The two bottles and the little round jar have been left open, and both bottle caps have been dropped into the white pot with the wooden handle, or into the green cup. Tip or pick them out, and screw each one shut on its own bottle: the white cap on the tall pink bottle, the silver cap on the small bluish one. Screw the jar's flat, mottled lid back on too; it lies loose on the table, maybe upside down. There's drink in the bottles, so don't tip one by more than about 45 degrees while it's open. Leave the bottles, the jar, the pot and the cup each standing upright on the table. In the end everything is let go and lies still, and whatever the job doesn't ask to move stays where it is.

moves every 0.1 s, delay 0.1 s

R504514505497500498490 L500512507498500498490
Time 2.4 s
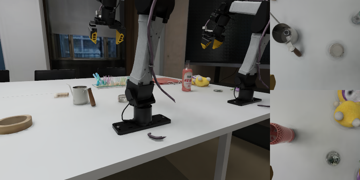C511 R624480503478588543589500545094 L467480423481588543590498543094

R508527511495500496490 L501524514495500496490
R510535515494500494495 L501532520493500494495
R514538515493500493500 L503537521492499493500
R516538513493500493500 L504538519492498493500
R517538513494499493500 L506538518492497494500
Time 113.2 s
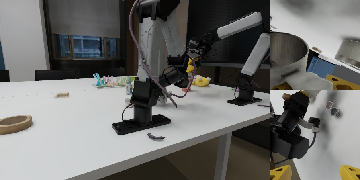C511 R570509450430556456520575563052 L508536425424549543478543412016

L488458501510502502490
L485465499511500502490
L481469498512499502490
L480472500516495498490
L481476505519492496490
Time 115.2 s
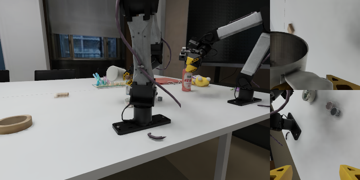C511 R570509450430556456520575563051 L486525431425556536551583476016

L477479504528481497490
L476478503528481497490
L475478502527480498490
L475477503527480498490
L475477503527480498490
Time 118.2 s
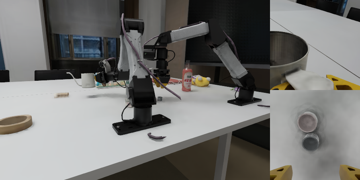C511 R533536442496600491478508597051 L438523472408507538536484592016

R495508496508492497500 L492483500509494502490
R495509495508493497500 L492483500508494501490
R495509495507493497500 L492483500509494501490
R495508496507493497500 L493483500509494502490
R496506498506495498500 L494484500508494502490
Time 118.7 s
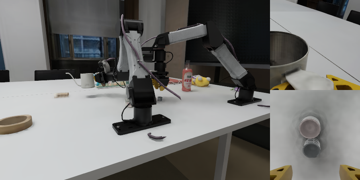C511 R531538441500600497471503596051 L437523472407506537535481592016

R498504499505496499500 L494484500507494501490
R499503499504497499500 L494483500507494501490
R499502499503497499500 L494482499507494501490
R499502499503497499500 L495483499507494502490
R499502498503497500500 L495483499506494502490
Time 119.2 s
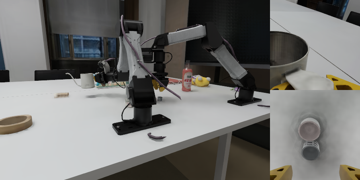C511 R531538441500600498470502595051 L437523472407505537535480591016

R499503498503498499500 L495484499506494502490
R500503498503498499500 L495484499506495501490
R499503498503498499500 L495484499506495501490
R499503498503498499500 L495483499506495501490
R499503498503498499500 L495483499506495502490
R499503498503498499500 L495483499506495502490
R499503498502498499500 L495484499506495501490
R500503498 L495484499506495501490
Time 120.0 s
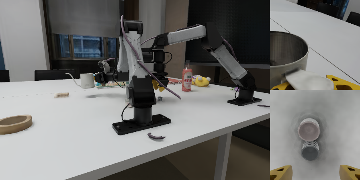C511 R531539440500600500469501595051 L437523472407505537535480591016

L495484499506495501490
L495484499506495501490
L495484499506495501490
R505514500 L495492499506495502490
R509525499 L495500500506495502490
R513524499 L495501500505495501490
R511515499 L495506500503495501490
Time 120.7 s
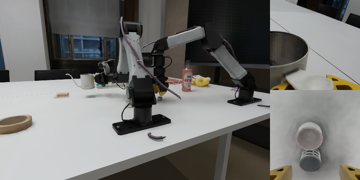C511 R532546440502600500468501595051 L437525473407504537535479591016

R503508500 L495504500505495501490
R503507500 L495506500505495501490
R502502500 L495501500505495501490
R503498500 L495496501506495502490
R502496500 L495494501507495502490
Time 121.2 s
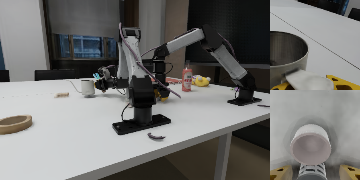C511 R534552440503600500468501595051 L437533472407505537535480591016

R502496500 L495494501506495501490
R502495500 L494494501505495501490
R502495500 L494493501506495502490
R502495500 L494493501506495502490
R502495500 L495494501506495501490
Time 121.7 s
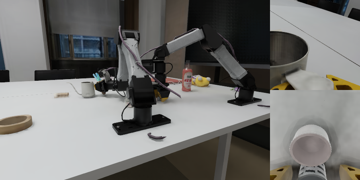C511 R534552440503600500468501595051 L437536472407505537535480591016

R502495500 L495493501505495501490
R502494500 L495493501505495501490
R501494500 L495493500505495501490
R499494500 L496493500504495501490
R499494500 L496493500504495501490
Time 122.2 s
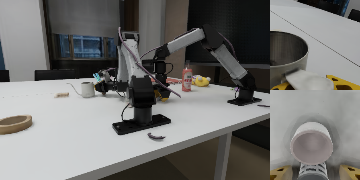C511 R534552440503600500468501595051 L437537473407504537535479591016

R499494500 L496493500504495501490
R499494500 L496493500504495501490
R499494500 L496493499504495501490
R499494500 L496493499504495501490
R499495500 L496493499504495501490
R499496500 L496493499504495501490
L496493499504495501490
L496493499504495501490
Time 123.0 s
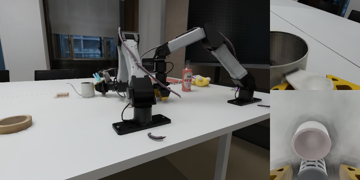C511 R534551440502600500468500595050 L437537473407504536535478591016

L496493499503495500490
L496493500503495500490
L496493500504495501490
L496493499504495501490
L496493499503495501490
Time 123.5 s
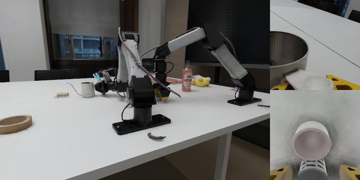C511 R534551440502600500468500595050 L436537473407504536535478591016

R500500500500500500490 L497493499503496500517
R500500500500500500490 L496493499504495500517
R500500500500500500481 L496493499504495501512
R500500500500500500481 L496493499504495501500
R500500500500500500481 L496493499503495501500
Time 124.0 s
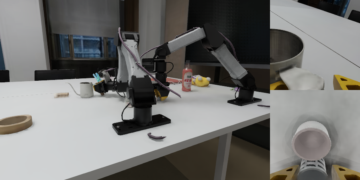C511 R534551440502600500468500595030 L437537473407504536535478591032

R500500500500500500482 L496494499503495500500
R500500500500500500483 L496494499503495500500
R501500500500500500490 L496493499503495500500
R500500500500500500490 L496493499503495501500
R500494500500500500490 L501493497504495501500
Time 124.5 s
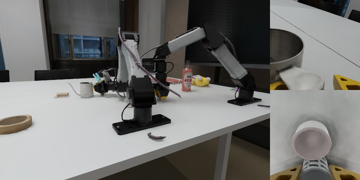C511 R534551440502600500468500595026 L437537473407504536535478591032

R499488500 L506493496504495501500
R497474499500501502490 L517494492503495500500
R493461499499502505490 L526496488502495500500
R486453499496506513490 L535493486503496500500
R483452499493510519490 L537486487506497500500
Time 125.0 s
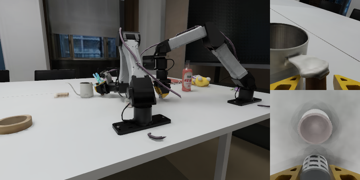C511 R535543440501600500468500595026 L443539471407505536534481592032

R486454498490513521490 L533472489511501499500
R493461497487515519490 L530459493515505497500
R498466499485515516490 L529451495519509495500
R500466500484515516490 L531450498521514493500
R501464498483514517490 L534456497520517491500
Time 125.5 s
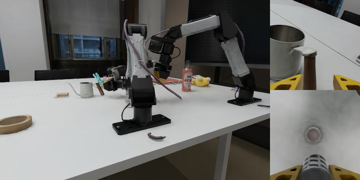C511 R530525439469595492481502598026 L454529466411503545542469585032

R502461497482513517490 L536460496520519490500
R505460497481512517490 L537464494520520488500
R507460497481511517490 L538467493519520487500
R510461496481509517490 L539472491518520487500
R512461495481508517490 L540474490517520486500
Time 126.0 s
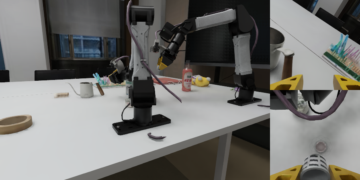C511 R531508438443581483490514599026 L466518463424504565555451567032

R509475496484506511490 L529482494512514489500
R511477496484504510490 L527482501512514489500
R512476496484504511490 L529482507512515488500
R512480497486503509490 L526485506510513489500
R515474496486502511490 L527481509511514488500
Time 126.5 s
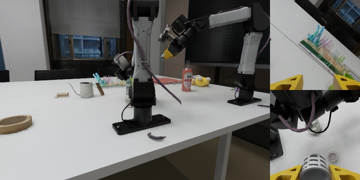C511 R536495436426563476491527596026 L476513462440504580560436548032

R517473496485501513490 L529481511510515487500
R515480497486501509490 L526481510509513489500
R519478494486499510490 L528476511510513488500
R521477493485498512490 L530473512511514487500
R520482494486498510490 L528470512511513488500
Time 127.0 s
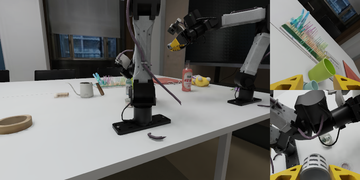C511 R543482434414542470485536592026 L485511465456506590558426534032

R523480492487497510490 L529467512511513487500
R526482491487495510490 L530466511510514486500
R525485492488495509490 L529465509511513487500
R527485490488494510490 L530464508511513486500
R529488489488493510490 L532465507509514486500
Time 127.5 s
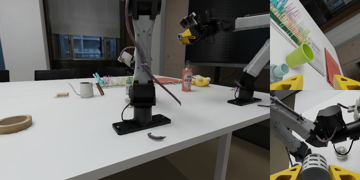C511 R555471431409519463473541587026 L495507468474506596552417520032

R528492490489493508490 L530466506508513486500
R523495491491493505490 L533461503509515484500
R518499492492494503490 L538459501508517482500
R508503496493496499490 L542457498508519481500
R501505500494497497490 L544455497507520480500
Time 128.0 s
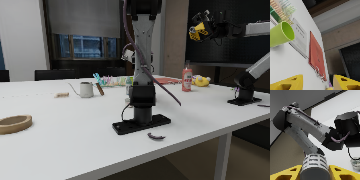C511 R566465426410501456460542582026 L507501468494507600540409509032

R496506503496499496490 L544456493506521480500
R495507504497499496490 L544456490505521479500
R495507504497500496490 L543455486503521479500
R494507504497500496490 L543455484502522480500
R494507504497500496490 L542454480501522480500
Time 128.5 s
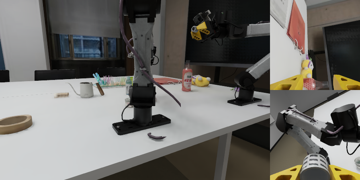C511 R567465426411500455459543580026 L522493465522506597519402502032

R494507504497500496490 L542455477500522480500
R494507504497500496490 L541456473499521481500
R494507504497500496490 L539456471498521481500
R494507504497500496490 L527463479500515486500
R496505504498500497490 L525463477499515486500
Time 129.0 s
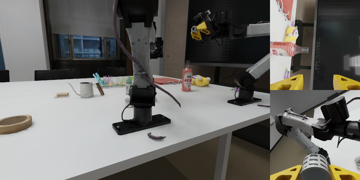C511 R567465426411500455459544580026 L536485457548505587500400506032

R497504503 L527465472497516486500
R498502501 L523466476498513488500
L523463473498514488500
L523464469496515487500
L519467473497513489500
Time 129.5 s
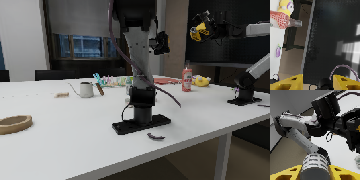C511 R567465426411500455460545580026 L545480448564505577489402516032

L519464469497514489500
L519467467495514489500
L518468469496513490500
L515468471497512491500
L512472475497510492500
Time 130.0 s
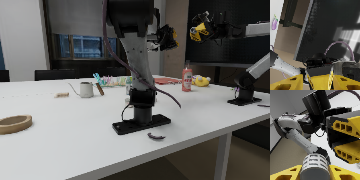C511 R567466426411501455460546579026 L552474437578504562482406528032

L510474476498509493500
L509474478498508493500
L508475481499506494500
L507476483499505495500
L505478485500504495500
